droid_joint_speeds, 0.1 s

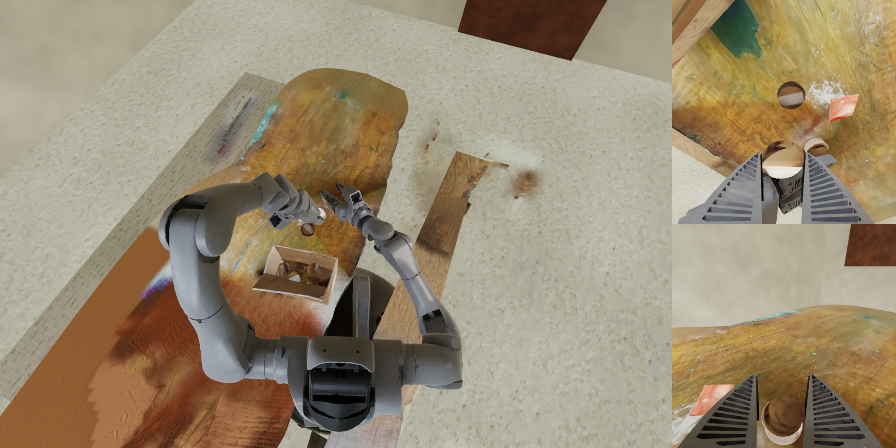R joints -66 -18 -25 -118 31 -55 -4, 667 50 73, 78 52 -36, 56 -83 1, 57. L joints -78 9 166 -121 48 -12 12, 519 87 136, 39 -26 -88, 78 60 17, 47. Camera -190 8 1259, 51 1 -86, 3 -100 1

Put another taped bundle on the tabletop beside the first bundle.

[0.00, 0.00, 0.00, 0.00, 0.00, 0.00, 0.00, 0.53, 0.33, -0.44, 0.09, 0.24, 0.59, 0.33, 0.64, 0.62]
